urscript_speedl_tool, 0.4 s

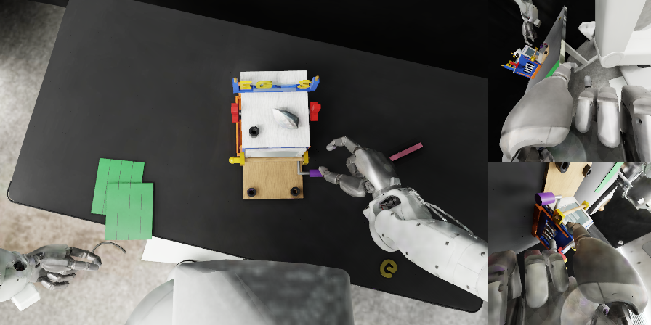R 192 904 143, -68 69 25, -37 -3 -93, 40, tips -49 -71 199, -46 -120 200, -24 -78 96, -5 -82 91, 16 -87 80. L -362 1007 -103, 95 20 -25, -19 98 8, 30, tips -45 76 197, -44 113 197, -25 77 99, -5 79 94, 14 83 85. Camera 1012, 0 99 15, 100 0 0

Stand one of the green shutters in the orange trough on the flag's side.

speedl(in_tool([0.000, 0.000, 0.000, 0.00, 0.00, 0.00]), a=5) # right
rq_move(139) # right
set_thumb([0.000, 0.000, 0.000]) # right
set_index([0.000, 0.000, 0.000]) # right
set_middle([0.000, 0.000, 0.000]) # right
set_ring([0.000, 0.000, 0.000]) # right
set_little([0.000, 0.000, 0.000]) # right
speedl(in_tool([-0.122, 0.020, -0.041, 0.38, -0.53, -0.14]), a=5) # left
rq_move(168) # left
set_thumb([0.000, 0.000, 0.000]) # left
set_index([0.000, 0.000, 0.000]) # left
set_middle([0.000, 0.000, 0.000]) # left
set_ring([0.000, 0.000, 0.000]) # left
set_little([0.000, 0.000, 0.000]) # left
